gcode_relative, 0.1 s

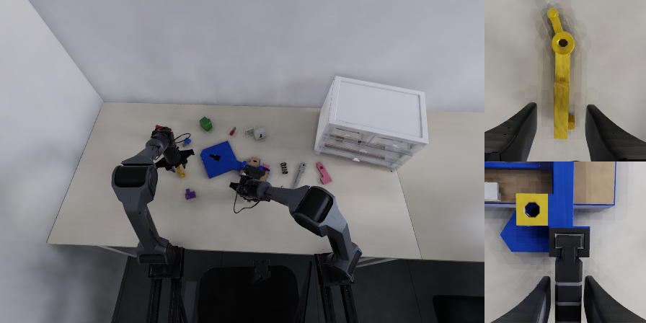R 258 -3 25, 24 -9 -97, -35 -94 0, 25. L 361 309 44, -1 0 -100, 46 -89 -1, 37. Camera -93 13 992, 46 2 -89, 3 -100 -1

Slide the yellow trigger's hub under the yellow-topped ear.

T1 G91 G1 X0.0 Y0.0 Z0.0 A0.0 B0.0 C0.0 S24.4
T2 G91 G1 X0.1 Y-0.5 Z-3.8 A0.0 B0.0 C0.0 S36.4
